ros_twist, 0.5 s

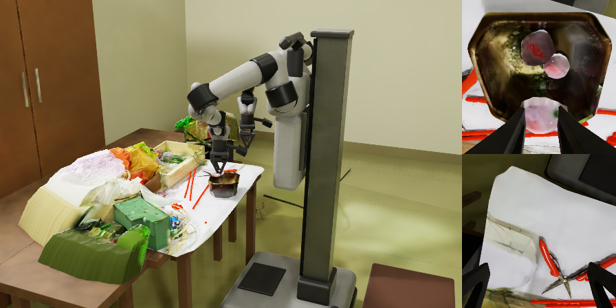R 249 -250 137, 0 0 -100, -36 93 0, 89. L 270 11 97, 1 0 -100, -27 96 -1, 27. Camera -436 1681 831, 34 -87 -34, -93 -37 0

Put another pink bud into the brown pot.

right_twist: {linear: {x: 0.000, y: 0.000, z: 0.000}, angular: {x: 0.00, y: 0.00, z: 0.00}}
right_gripper: {position: 0.090}
left_twist: {linear: {x: 0.000, y: 0.000, z: -0.015}, angular: {x: 0.00, y: 0.00, z: 0.00}}
left_gripper: {position: 0.008}
